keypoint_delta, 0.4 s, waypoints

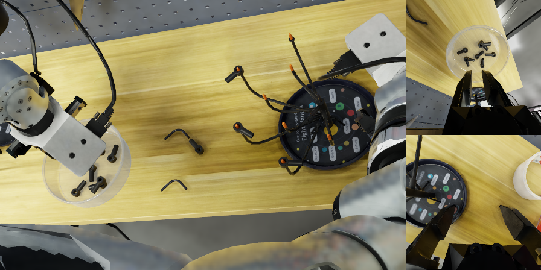R 4 681 351, -17 87 46, 89 -7 45, 82. L -408 634 328, -13 99 6, -63 -4 -78, 18. Camera 697, -30 85 43, 94 33 0

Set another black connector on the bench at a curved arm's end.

R500501498502502498503502497 L478505498500501507493500501
